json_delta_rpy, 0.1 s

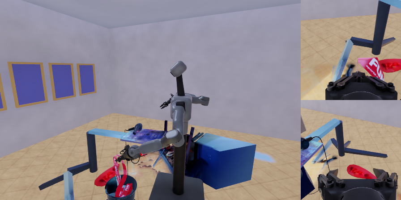R 297 -464 191, 77 29 -57, 35 -94 1, 89. L 526 445 -86, 78 -27 -57, -33 -94 -1, 2. Camera -98 1584 738, 25 -95 -21, -97 -26 0

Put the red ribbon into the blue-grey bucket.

{"left": {"position": {"x": -0.5, "y": -0.5, "z": -19.0}, "rotation": {"roll": 0.4, "pitch": 0.9, "yaw": 0.7}, "grip": 0.00}}
